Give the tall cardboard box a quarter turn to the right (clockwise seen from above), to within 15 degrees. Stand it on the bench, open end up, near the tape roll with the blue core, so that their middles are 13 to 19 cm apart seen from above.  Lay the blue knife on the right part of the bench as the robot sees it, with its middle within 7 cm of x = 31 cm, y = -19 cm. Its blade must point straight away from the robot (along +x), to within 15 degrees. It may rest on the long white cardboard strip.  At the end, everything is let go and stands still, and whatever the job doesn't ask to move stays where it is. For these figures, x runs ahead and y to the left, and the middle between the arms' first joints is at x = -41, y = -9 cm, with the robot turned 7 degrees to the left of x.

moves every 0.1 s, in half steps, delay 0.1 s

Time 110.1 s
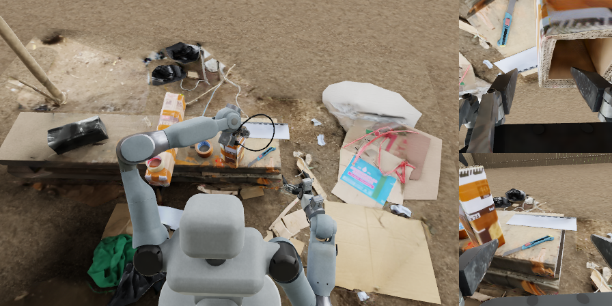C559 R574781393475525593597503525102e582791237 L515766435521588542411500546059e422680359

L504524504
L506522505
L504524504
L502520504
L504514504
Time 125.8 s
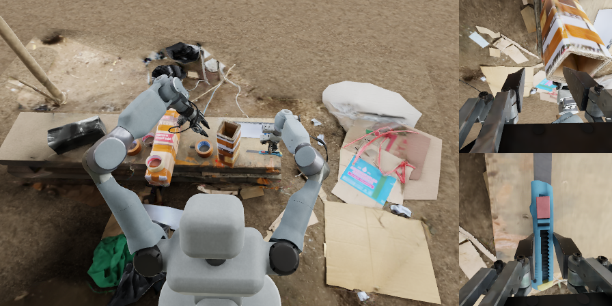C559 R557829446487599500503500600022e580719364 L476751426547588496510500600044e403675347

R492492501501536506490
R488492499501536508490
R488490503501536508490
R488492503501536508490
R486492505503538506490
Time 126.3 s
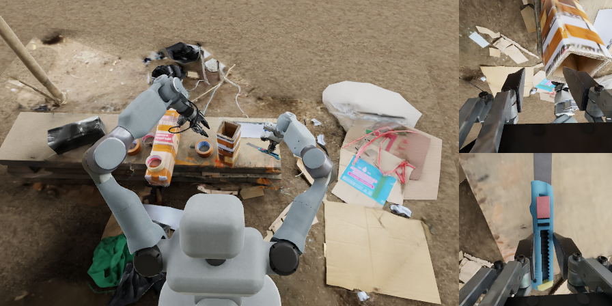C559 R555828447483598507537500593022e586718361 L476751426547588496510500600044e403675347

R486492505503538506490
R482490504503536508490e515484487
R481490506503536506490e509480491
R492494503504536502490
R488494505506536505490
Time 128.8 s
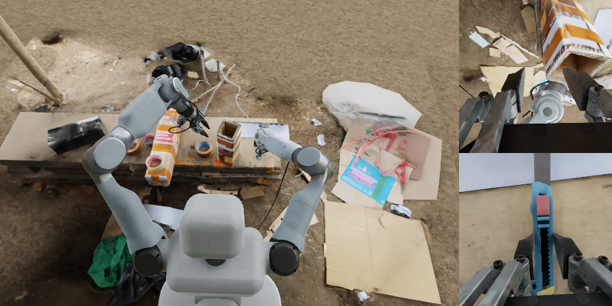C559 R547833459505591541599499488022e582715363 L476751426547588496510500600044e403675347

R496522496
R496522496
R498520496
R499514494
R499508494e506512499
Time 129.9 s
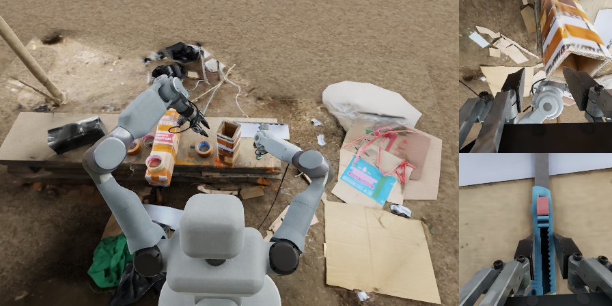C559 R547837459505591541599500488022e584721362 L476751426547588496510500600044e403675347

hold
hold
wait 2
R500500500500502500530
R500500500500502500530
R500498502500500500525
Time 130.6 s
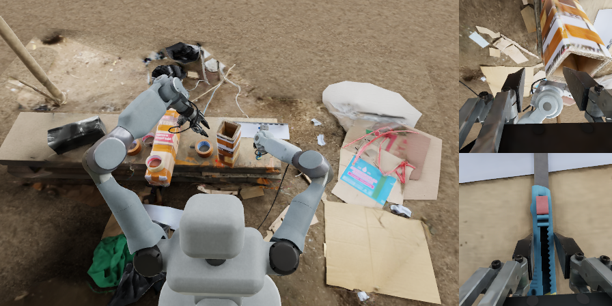C559 R547838459505591540599500488034e584721362 L476751426547588496510500600044e403675347

R502496504500500500508
R502496504
R502496504
hold
R498480498
R499462492
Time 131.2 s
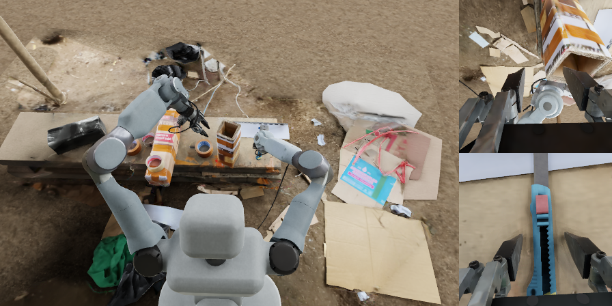C559 R547837459505592540599500488050e585721362 L476751426547588496510500600044e403675347

R502438478
R507426468
R516422451e561462451
R526426438e572466440
R533432427
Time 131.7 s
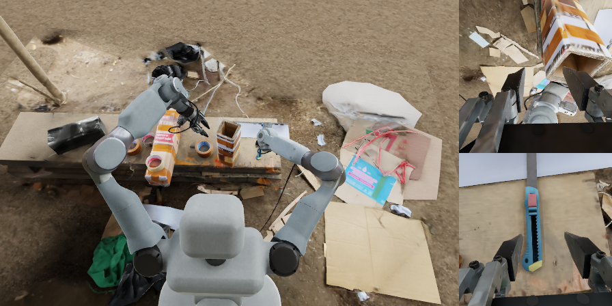C559 R550822451506591540599499487050e593713355 L476751426547588496510500600044e403675347

R533434423
R537438421
R539440419
R520462452
R504486482
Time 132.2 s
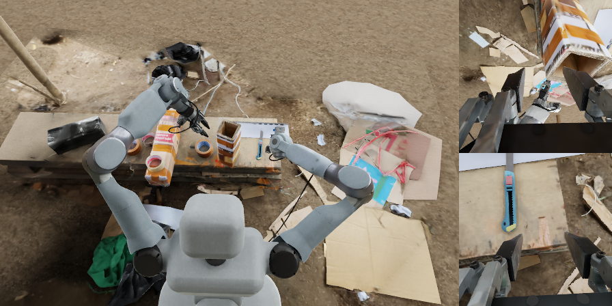C559 R560807433505591540599500487050e609706338 L476751426547588496510500600044e403675347

R496500496
hold
hold
hold
hold
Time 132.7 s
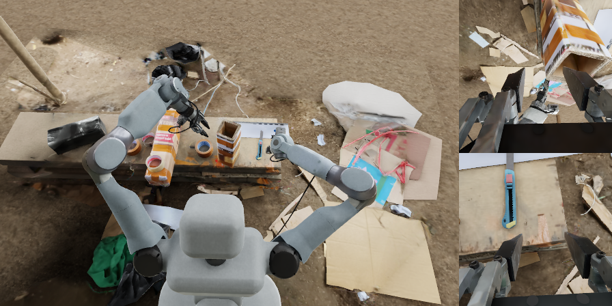C559 R560806432505591540599500488050e610705336 L476751426547588496510500600044e403675347

hold
hold
hold
hold
hold
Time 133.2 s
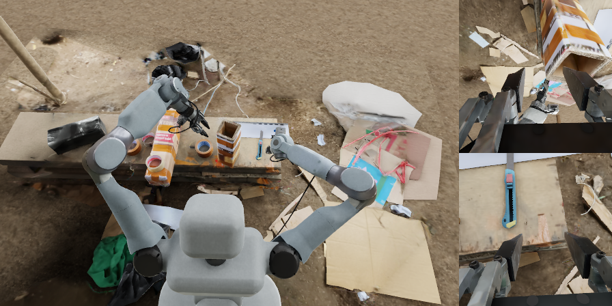C559 R560806432505591540599500488050e610705336 L476751426547588496510500600044e403675347

hold
hold
hold
hold
hold
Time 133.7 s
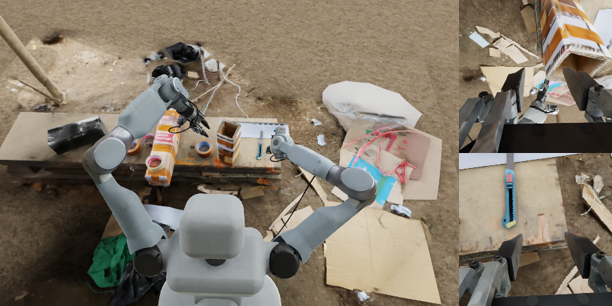C559 R560806432505591540599500488050e610705336 L476751426547588496510500600044e403675347

done
